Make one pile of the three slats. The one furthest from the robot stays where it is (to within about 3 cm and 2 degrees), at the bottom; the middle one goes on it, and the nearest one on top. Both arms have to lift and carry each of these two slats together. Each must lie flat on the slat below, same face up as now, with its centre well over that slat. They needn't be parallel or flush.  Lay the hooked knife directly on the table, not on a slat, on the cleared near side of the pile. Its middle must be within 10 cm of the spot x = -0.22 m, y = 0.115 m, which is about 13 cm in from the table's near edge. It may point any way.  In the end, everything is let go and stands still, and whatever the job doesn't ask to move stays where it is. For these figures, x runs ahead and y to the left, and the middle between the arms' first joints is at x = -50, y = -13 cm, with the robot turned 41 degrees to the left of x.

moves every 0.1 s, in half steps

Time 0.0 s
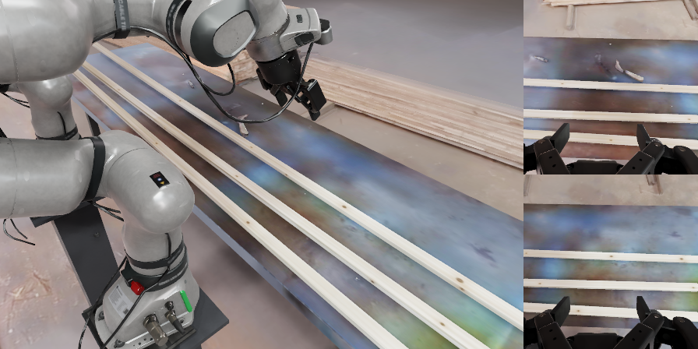C535 R520587432535587534568501427089e401540338 L401583566537586535568500427089e302539449

R510518495501520508477 L497518508492480501477
R521534490500540514477 L492536519484462502477
R540564480500556520479 L488568536478444502480
R558588474498564522489 L485594548476436503489
R577616468499568524500 L485622564474432501500
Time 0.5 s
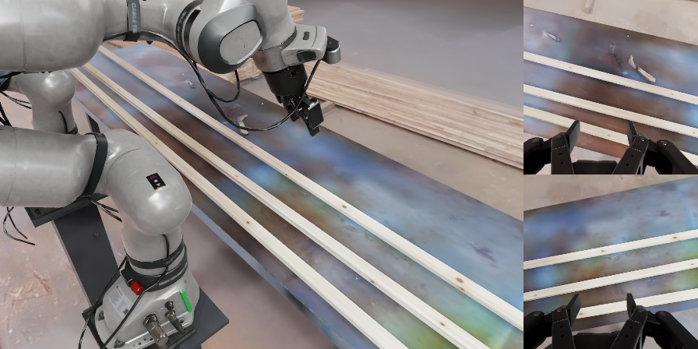C535 R524595428534590525547507412065e402534346 L398591570528590534584495446067e311533450

R589634466499570524500 L484642576474432499500
R597648463501570526500 L483654582474432499500
R599654465501570526500 L483662584472432499500
R601656465501570526500 L483662586472430499500
R603656465499570526500 L485664588472430499500
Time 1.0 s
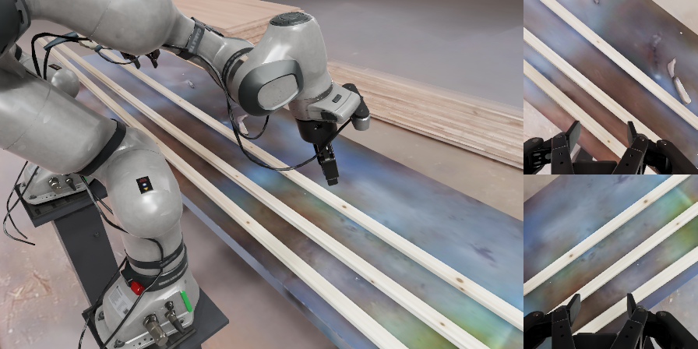C535 R538622420528595512505511401066e419518366 L392619584514595529599490486066e331518466

R607654466499570526500 L488662590472430499500
R611654468501570526500 L492660593472432499500
R613656470501570528500 L494660597472432499500
R614658472501570528500 L495662599474432501500
R606648477501570526500 L494650593474432501500
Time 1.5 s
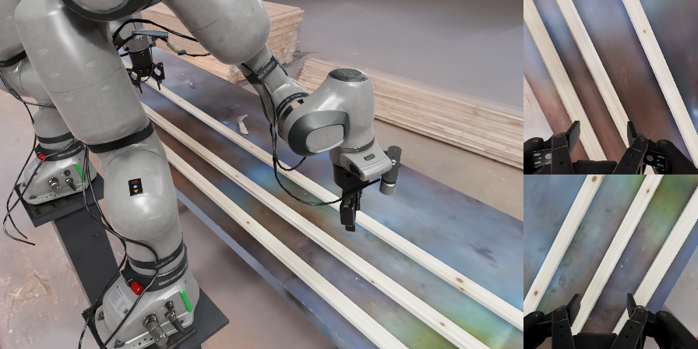C535 R553648411515599502461508408066e454511383 L386648597504599515595492531066e348511501

R600638479501570524500 L497640589474434501500
R585614485501570524500 L502614574474434501500
R573592488503570524500 L503590564476434501500
R554556494502550518500 L501556544482452502500
R534528498501530512500 L501526528488472503500
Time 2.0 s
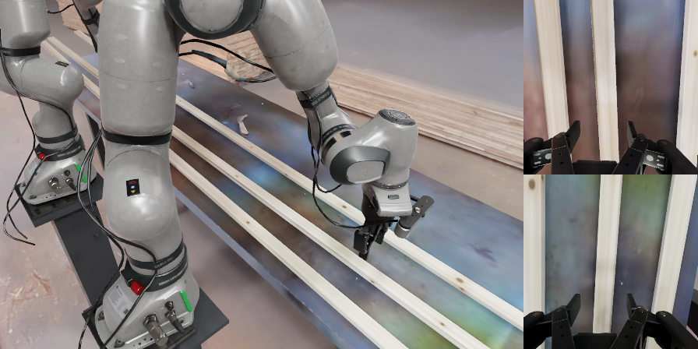C535 R565667408503600500429501429066e480519391 L385667608501600502577498564066e354518529

R520508502501516506500 L502504516494486503500
R508496503500510504500 L501494506496492502500
R502492502500506504500 L500490502
R500492502500504504500 L498490498
R500494502 L498492498
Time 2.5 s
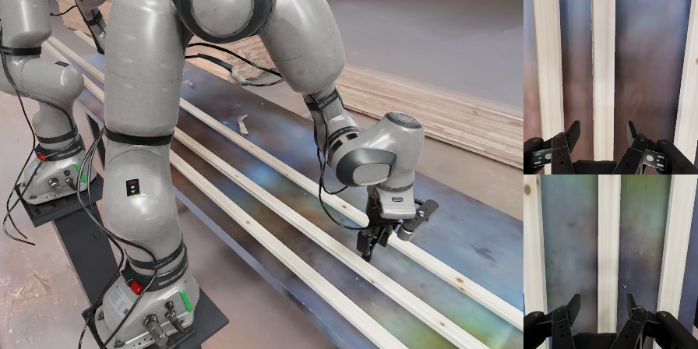C535 R566668408502600499427501432066e483520391 L386668610501600501575499567066e354520531

R500494502 L498492498
R500494502 L498492498
R500494502 L498492498
R500494502 L498492498
R500494502 L498492498
R500496502 L500494498
L500494498
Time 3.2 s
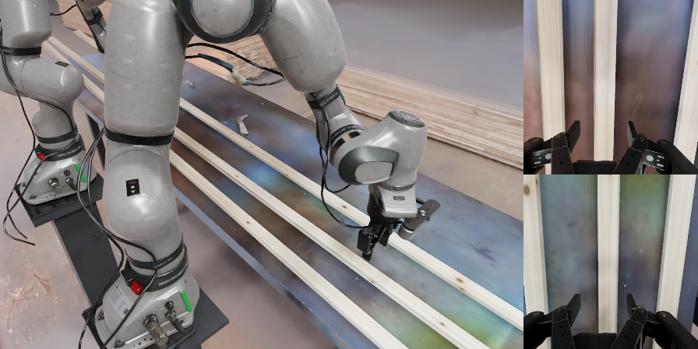C535 R566667408500600499426500433066e483520392 L386667610500600499574500567066e354520532

L500496498
L500496498
L500496498
L500496496
L500496496
L500496498
L500496498
L500496498
L500496498
R498520498 L498518496
R498542498 L497540494
R498562496 L495560494
R500572496 L498574496
R504572498 L502574502
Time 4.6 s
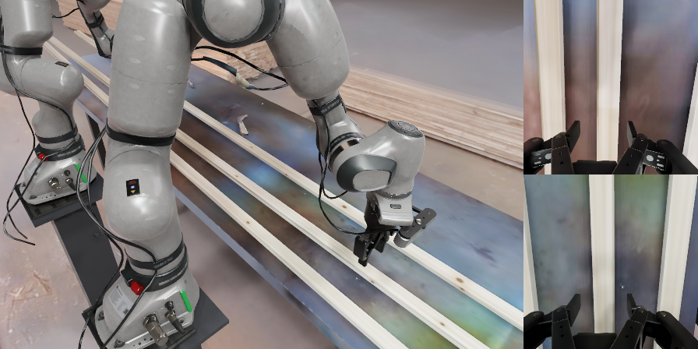C535 R565673407498600499425498434066e486522393 L385673608499600498574502568066e355522535

R508558499 L504564504
R510548501 L505552508
R513538505501496494500 L505542510506502497500
R513534505501496494500 L505536512506502497500
R513532505501496494500 L507532511506502497500
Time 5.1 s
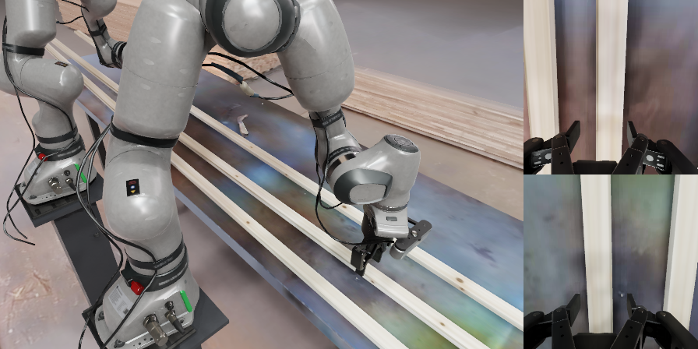C535 R564680407498600499424498435066e491526394 L384680607499600497574502568066e356525540

R513530507502496496500 L507530511506502499500
R511530507504496496500 L507530511506502499500
R513530507504496496500 L507532511506500499500
R511524507503494494500 L507528511506500497500
R513520505501494494500 L505522512
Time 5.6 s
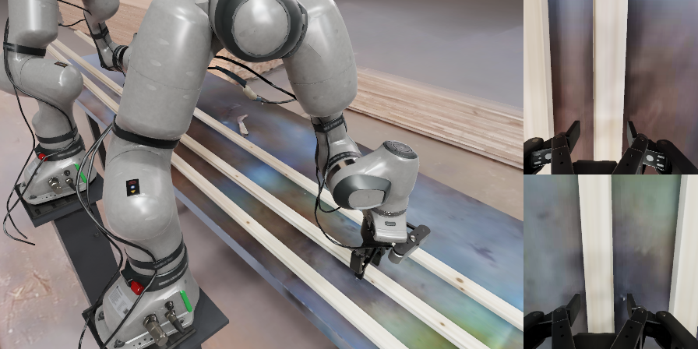C535 R564684407498600499424498435066e494528395 L385684607499600498574502567066e357527542

R510514503501494494500 L505516512
R510510503501494494500 L505512512
R510508503502494496500 L505510512
R510508503502494496500 L505510510
R510508503502494496500 L503510508
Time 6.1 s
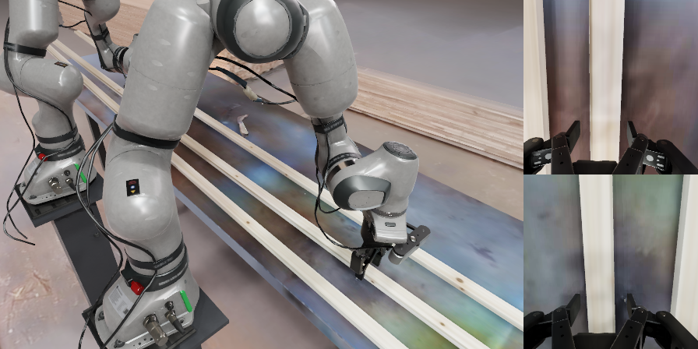C535 R565684407498600499424498435066e494528395 L385685608500600499574501567066e357528543

R508510503502494496500 L500510504
R506510503502494496500 L500506502
R506510501502496496500 L500504502
R506508501 L502502502
R506506501 L502502502
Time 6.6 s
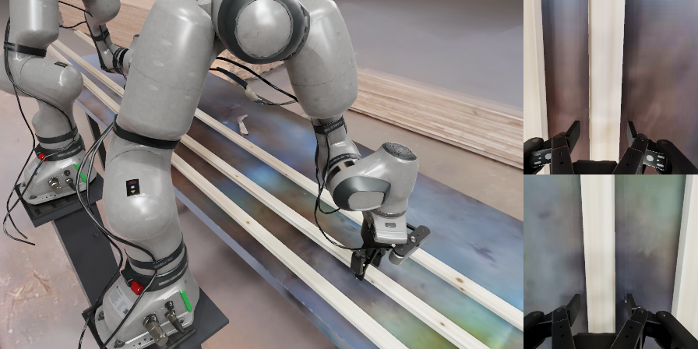C535 R565685407498600499425498434066e495528395 L385685608500600499574501568066e358528544

R506506501 L502502502
R506506501 L502502502
R504506502 L502502502
R502504500
hold
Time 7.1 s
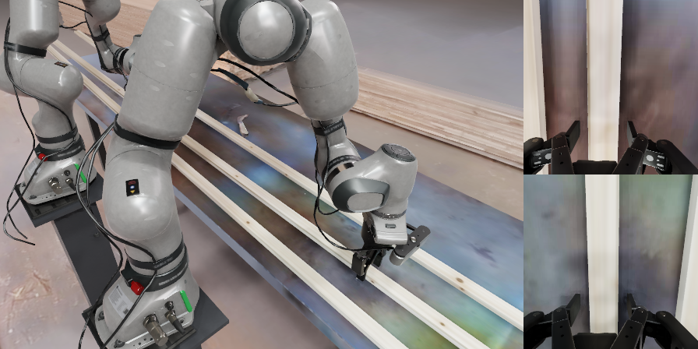C535 R566685408500600499425499433066e495529395 L385685609500600500574500567066e358528544

hold
hold
hold
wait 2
R498498500500500500460 L500500500500500500460
R498498500500500500460 L500500500500500500460
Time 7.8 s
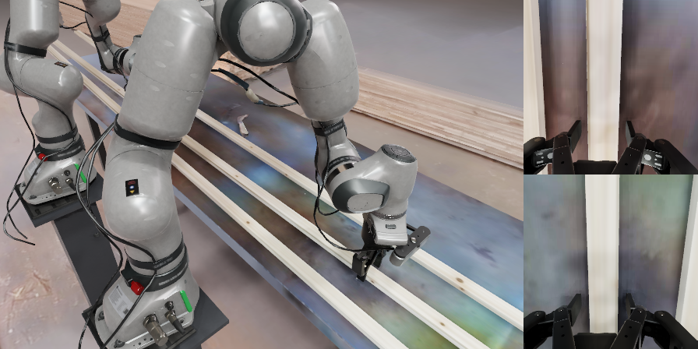C535 R566686408500600500425500433059e495529395 L385686609500600500574500567058e358528544

R498498500500500500460 L500500500500500500460
R498500500500500500460 L500502500500500500460
R498498500500500500460 L500500500500500500460
R500498500500500500461 L498500498500500500462
R500498500500500500461 L498500498500500500462
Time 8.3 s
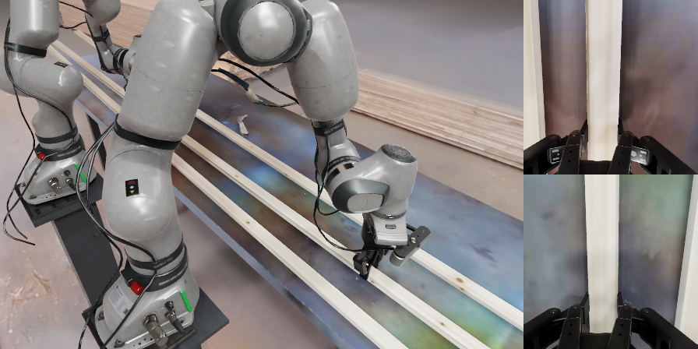C535 R566686408500600500425500433039e495529395 L385685609500600500574500567039e358528543

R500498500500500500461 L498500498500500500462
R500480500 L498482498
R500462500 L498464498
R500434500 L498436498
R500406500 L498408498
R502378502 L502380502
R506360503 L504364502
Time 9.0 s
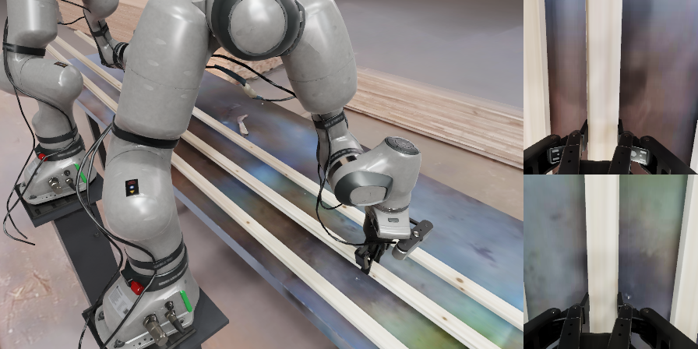C535 R566679409499600500425500433038e492526394 L386678610500600501574500567039e357525540

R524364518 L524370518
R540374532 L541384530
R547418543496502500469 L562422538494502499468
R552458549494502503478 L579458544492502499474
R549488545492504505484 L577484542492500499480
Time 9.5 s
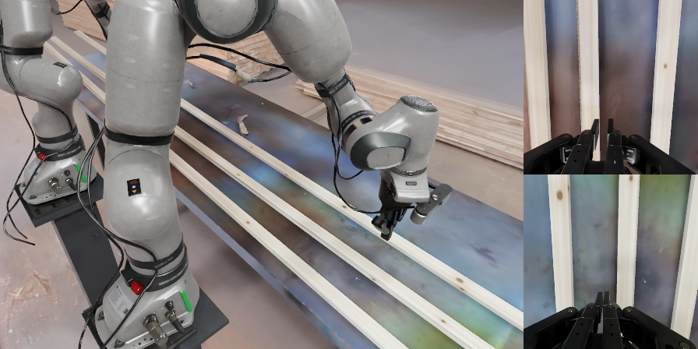C535 R575661416503600503426504433003e483521393 L393661618499600504576498565012e356520532

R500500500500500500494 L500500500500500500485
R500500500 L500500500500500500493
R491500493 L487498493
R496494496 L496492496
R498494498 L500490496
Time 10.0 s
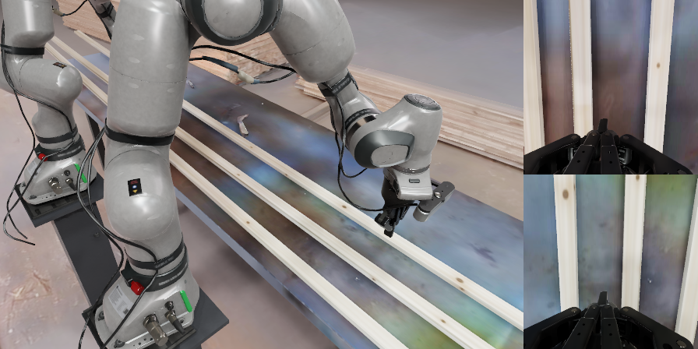C535 R576661417503600503426504433000e485521394 L395662620499600504575498566000e357522534

R498494498 L500490496
R487506489498500500540 L490502485500500500540
R476520480498502500540 L481514474498500498540
R465532470496502502540 L470528463496500498540
R459542460496502502540 L463536456496498498540
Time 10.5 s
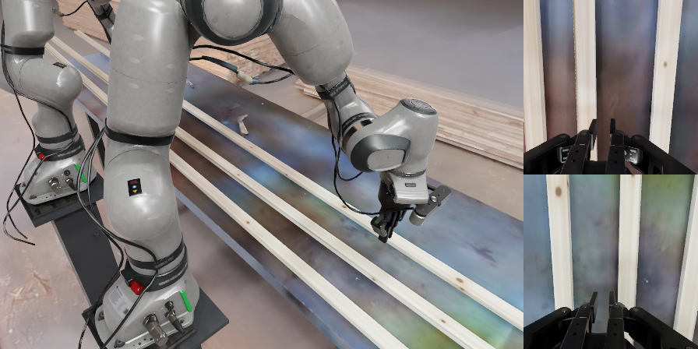C535 R573664416502600503426503433023e485522393 L393664617499600503575499566025e357522534

R459546458494502503540 L463540454496498498540
R461550458494502503538 L463542454496500496537
R468554465494500503529 L470548463496500496528
R475558473496500502520 L477552470496500496519
R486558479496500500512 L486552481498500496510
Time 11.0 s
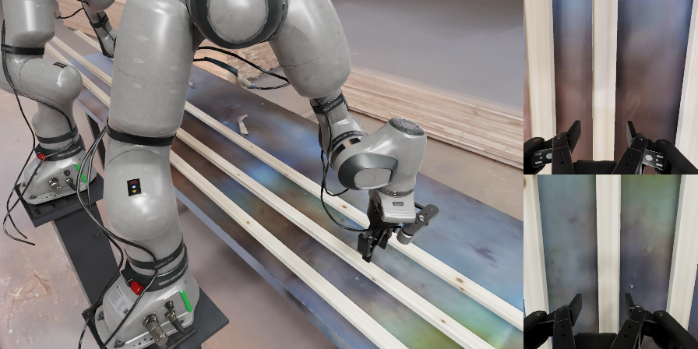C535 R567673410500600501425501434064e487523394 L387673611498600501574501567066e357523535

R495554487 L495550490
R499544492 L497542494
R499538494 L500534498
R502530496 L500528498
R504526498 L500522500
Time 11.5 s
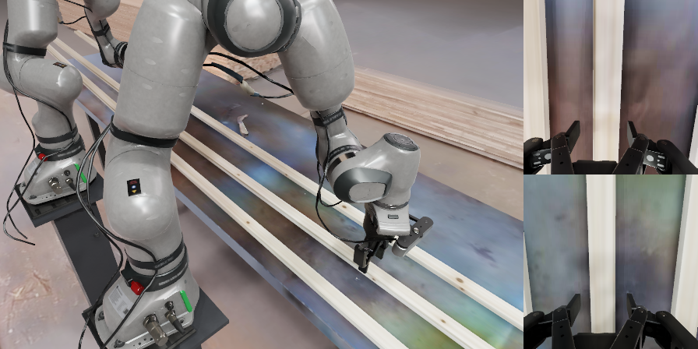C535 R566680409500600500425500434065e492526395 L387680609499600500574500568067e358526540

R504524500 L500520502
R504520500 L500514502
R506520501 L500514504
R506520501 L500516504
R506518503 L502514504
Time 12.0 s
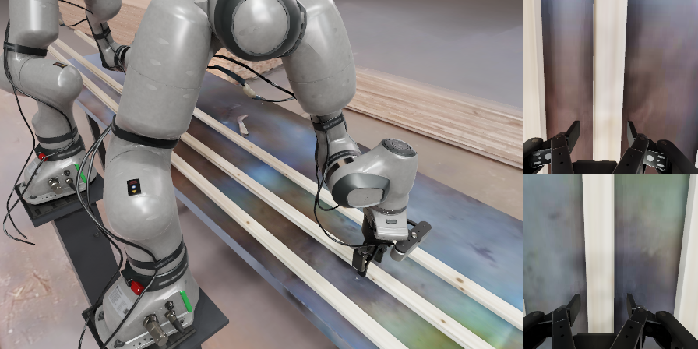C535 R566683409500600500425500434065e493527396 L387683609500600500573500568067e359527542

R506514501 L503510506
R506510501 L503506506
R506506501 L503502506
R506506501 L503500506
R506504501 L503500506
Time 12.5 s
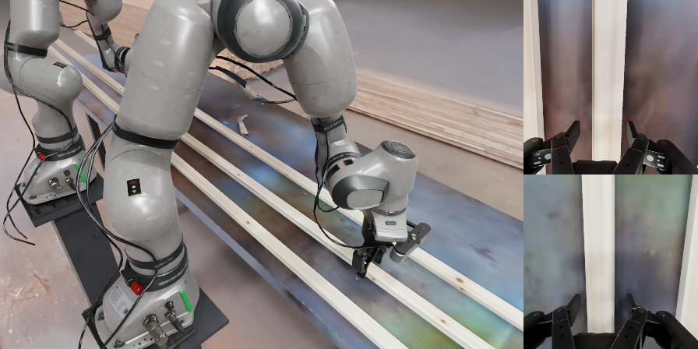C535 R566684409500600500425500434065e494528396 L387684609500600500574500568067e359528543

R506504501 L502500504
R504504502
R504504502
R504504502
R504504502
R504504502
R502504502
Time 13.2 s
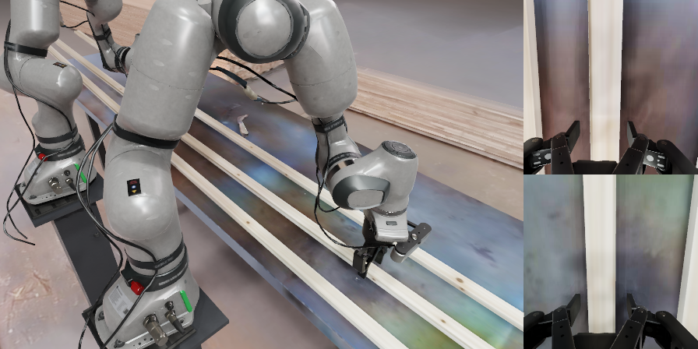C535 R567684409501600500425500434065e495528396 L387684610500600501575500567067e359528543

R502504502
hold
hold
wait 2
R502504500 L500506500
R502508502 L498512500
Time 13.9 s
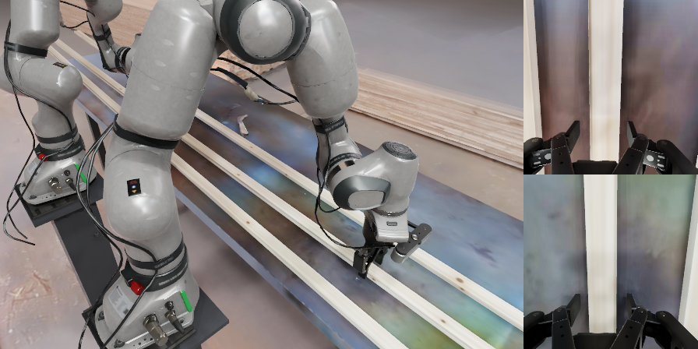C535 R567685409500600500425500434065e495529396 L387684610500600500574500567067e359528543

R502506502 L498512500
R502506502 L500508502
L500504504
L500502504
hold
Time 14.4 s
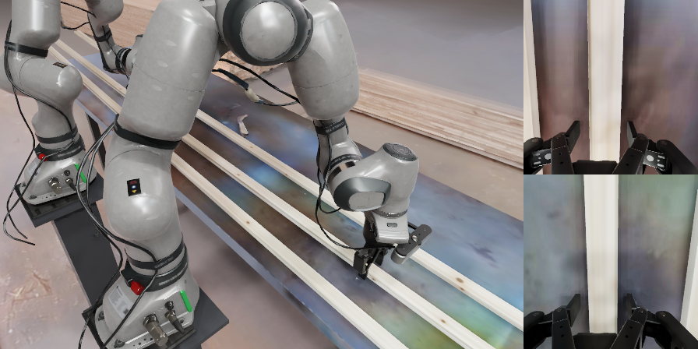C535 R567686409500600500425500434065e496529396 L387686610500600500574500567067e359529544

hold
hold
R500500500500498502460 L498500502500500500460
R500500500500498502460 L500500502500500500460
R500500500500498502460 L500500502500500500460
R498500498500500502460 L500502502500500500460
